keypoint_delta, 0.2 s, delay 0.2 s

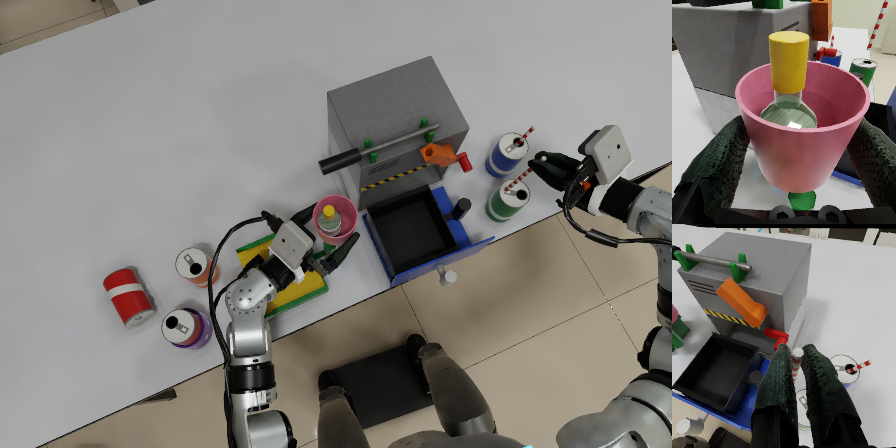R 283 631 284, -63 44 63, 73 6 68, 5. L -2 726 223, 68 18 71, 72 0 -69, 62. Camera 869, 0 96 29, 100 0 0

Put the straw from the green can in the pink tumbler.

R460479505484502473471502470 L500500500470499529529500472
